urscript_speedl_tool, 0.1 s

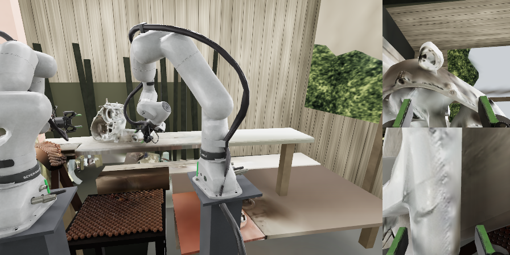R -343 394 1199, -61 66 44, 57 75 -34, 77. L -766 305 1292, 60 7 79, 8 -100 3, 76. Camera 453, 0 26 96, 100 0 0

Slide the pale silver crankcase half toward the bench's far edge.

speedl(in_tool([-0.001, 0.001, 0.025, 0.00, 0.00, 0.00]), a=5) # right
rq_move(40) # right
speedl(in_tool([0.000, 0.000, 0.000, 0.00, 0.00, 0.00]), a=5) # left
rq_move(41) # left
